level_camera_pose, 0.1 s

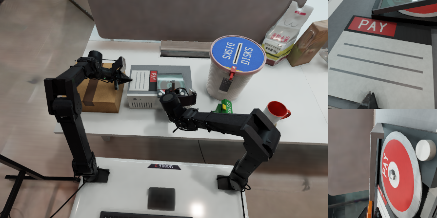R 41 685 543, -2 32 95, 0 95 -32, 4. L -164 732 641, 84 52 17, 20 1 -98, 0. Camera 864, 1 84 54, 100 -1 0
R510671386498532595500595468004 L459683410584552517520501402000

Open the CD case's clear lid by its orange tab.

R514671382498532595500595468000
